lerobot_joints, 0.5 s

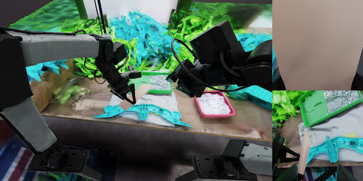R joints 47 60 61 -50 8 72, 212 -114 237, 54 39 -75, -28 -76 -59, 48. L joints -33 101 78 -67 37 14, 209 50 134, -34 -50 -79, -62 -51 59, 78. Camera -96 2 553, 64 3 -76, 4 -100 -1
{"right_j1.pos": 47.0, "right_j2.pos": 59.5, "right_j3.pos": 60.7, "right_j4.pos": -50.1, "right_j5.pos": 7.7, "right_j6.pos": 71.8, "right_grip.pos": 49, "left_j1.pos": -33.5, "left_j2.pos": 101.2, "left_j3.pos": 77.5, "left_j4.pos": -66.9, "left_j5.pos": 37.4, "left_j6.pos": 14.3, "left_grip.pos": 79}

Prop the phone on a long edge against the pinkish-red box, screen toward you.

{"right_j1.pos": 51.1, "right_j2.pos": 59.6, "right_j3.pos": 58.4, "right_j4.pos": -44.2, "right_j5.pos": 12.0, "right_j6.pos": 78.6, "right_grip.pos": 49, "left_j1.pos": -36.5, "left_j2.pos": 102.7, "left_j3.pos": 83.6, "left_j4.pos": -61.5, "left_j5.pos": 43.5, "left_j6.pos": 0.5, "left_grip.pos": 67}
